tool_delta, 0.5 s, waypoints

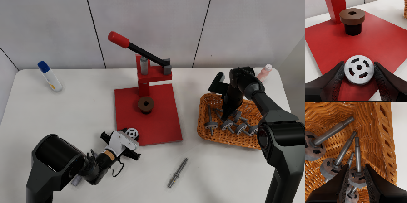R 299 855 417, 9 99 -4, 51 -1 86, 27. L -81 890 327, 47 47 75, 84 0 -53, 50. Camera 927, 0 88 47, 100 0 0

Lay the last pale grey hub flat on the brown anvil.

R497483426490510513501 L568497497501500499459
